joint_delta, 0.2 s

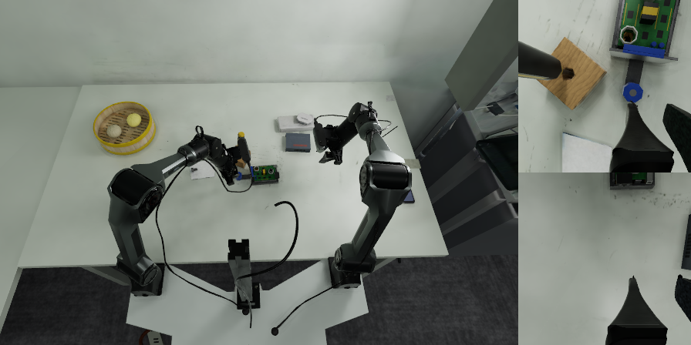R joints -6 108 -81 21 71 -108, 363 -262 115, 0 34 -94, 100 7 3, 38. L joints -33 107 -73 -12 44 53, 330 42 72, 15 -28 -95, -97 -21 -9, 28. Camera -189 -16 972, 49 -3 -87, -3 -100 1

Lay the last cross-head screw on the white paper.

R500500500500500500499 L446552404567568430502
